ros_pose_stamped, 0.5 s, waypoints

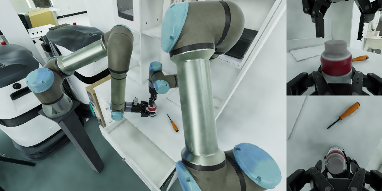R 384 3 136, 1 0 -100, -100 -9 -1, 75. L 386 -1 55, 45 -87 -21, -89 -46 0, 64. Camera -261 -226 870, 65 31 -70, 43 -90 0
right_pose: {position: {x: 0.3840, y: 0.0026, z: 0.1361}, orientation: {x: -0.739, y: 0.674, z: -0.002, w: 0.003}}
right_gripper: {position: 0.0751}
left_pose: {position: {x: 0.3863, y: -0.0006, z: 0.0546}, orientation: {x: 0.663, y: -0.406, z: 0.537, w: 0.328}}
left_gripper: {position: 0.0638}

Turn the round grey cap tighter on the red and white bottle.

right_pose: {position: {x: 0.3841, y: 0.0037, z: 0.1711}, orientation: {x: -0.739, y: 0.674, z: -0.002, w: 0.004}}
right_gripper: {position: 0.0748}
left_pose: {position: {x: 0.3864, y: -0.0008, z: 0.0548}, orientation: {x: 0.663, y: -0.406, z: 0.537, w: 0.328}}
left_gripper: {position: 0.0237}
